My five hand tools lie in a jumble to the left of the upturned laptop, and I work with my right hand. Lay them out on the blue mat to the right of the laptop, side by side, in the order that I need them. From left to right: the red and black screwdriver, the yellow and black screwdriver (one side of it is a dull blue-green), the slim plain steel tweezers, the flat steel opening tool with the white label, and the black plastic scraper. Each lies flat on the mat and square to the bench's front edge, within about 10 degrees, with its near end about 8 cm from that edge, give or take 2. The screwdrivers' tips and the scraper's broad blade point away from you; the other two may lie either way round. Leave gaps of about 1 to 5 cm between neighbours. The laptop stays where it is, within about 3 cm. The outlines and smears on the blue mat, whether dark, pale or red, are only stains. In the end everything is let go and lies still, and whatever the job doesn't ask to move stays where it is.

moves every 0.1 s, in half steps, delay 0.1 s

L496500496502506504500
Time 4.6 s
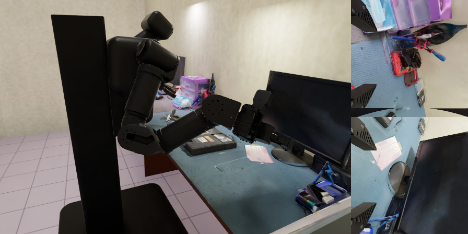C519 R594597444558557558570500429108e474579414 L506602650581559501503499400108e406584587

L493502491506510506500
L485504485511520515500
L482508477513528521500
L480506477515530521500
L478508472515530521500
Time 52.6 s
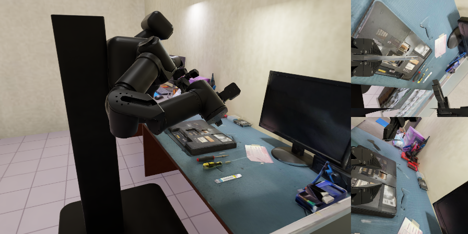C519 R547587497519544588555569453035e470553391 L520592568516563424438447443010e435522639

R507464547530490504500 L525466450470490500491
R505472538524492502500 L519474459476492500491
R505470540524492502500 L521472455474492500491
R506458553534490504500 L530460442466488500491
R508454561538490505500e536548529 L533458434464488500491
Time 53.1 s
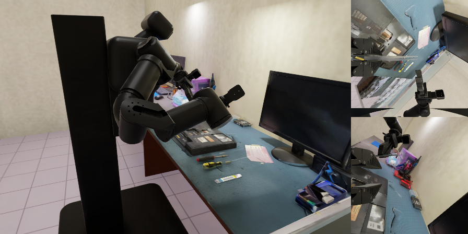C519 R548578509510520597556580477035e477560394 L527583556524541412442434453010e439524639

R508456561538490503500e536552534 L531458434462488499491
R508452561540488503500 L529456434462488499491
R508452561538488505500 L528458436462486501491
R508456557536490504500 L526458438464488500491
R506458555534490502500 L524462441466490500491
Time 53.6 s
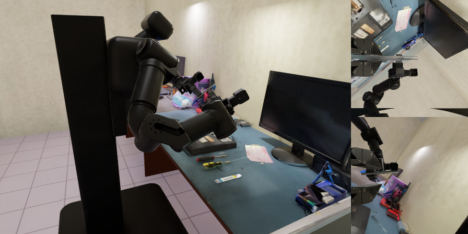C519 R549566523500487599554583511035e486571402 L536571540536510407446421470010e446528639

R503474538522494501500 L515474461478494501491
R503484522512496501500 L507484478488498501491
R503494508506498500500 L505488492494498500491
L500494496
L500496500
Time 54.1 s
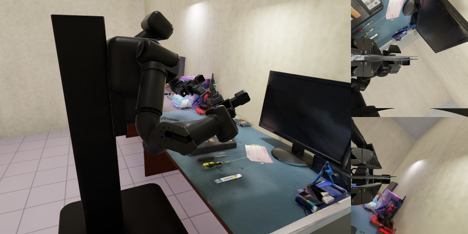C519 R550562529497476597553582522035e490576408 L538568534539501408448418477010e451531638

L500496502
L500496502
L500496500
L500496500
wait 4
R493500518
R488500535500500502500
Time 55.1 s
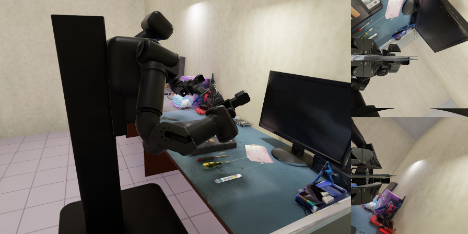C519 R550562529497476597553582522035e490577409 L538567534539500408447418478010e451531638

R479496549
R478494553
R483494537
R489494519
R495498508500500500465
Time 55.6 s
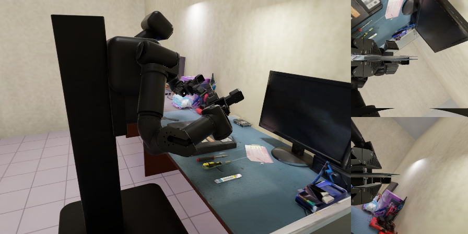C519 R547562539497476597552582522035e490581414 L538567534539500408447418478010e451531638

R498498504500500502465
R500498500500500500474
R500500500498500500490
R500500500498500500490
R500500500500500500490
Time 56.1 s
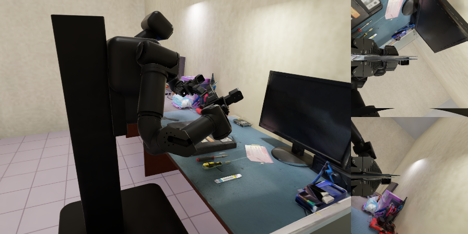C519 R546562540497476597551583522011e490581415 L538567535539500408447418477010e451531638

L500500498500500500519
L500500500500500500519
R505504486498502500490 L493502516502500500517
R508506472496502500490 L486506533504500500507
R507516452484504499490 L479516549514502503500
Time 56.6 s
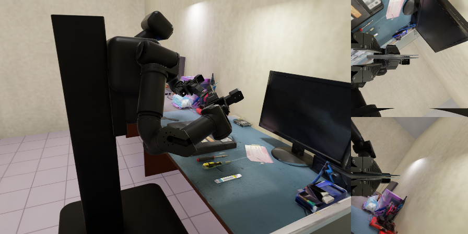C519 R547562538498477597552583521011e489580413 L537568536538501408447418478026e449531638

R506528440474506498490 L474528554524502506500
R503522454480506497490 L487520543518500503500
R501526454480506497490 L485520539520500503500
R500534444472508498490 L477532545528502508500
R499530452476508498490 L483522541522502505500
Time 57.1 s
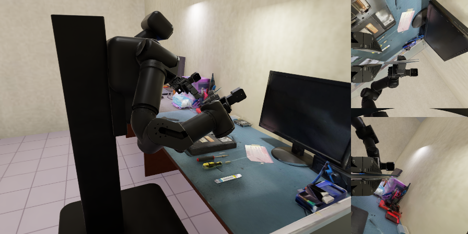C519 R548569526503496600554584502011e486572403 L530575547535519408451420465027e439527639

R497528452476506496490 L483520539522502503532
R498536442470508498490 L477528547528502506532
R501526452476506498490 L483520541522502503525
R499528452476506498490 L485518539522502503509
R500534442472508496490e469470482 L479528547528502506500
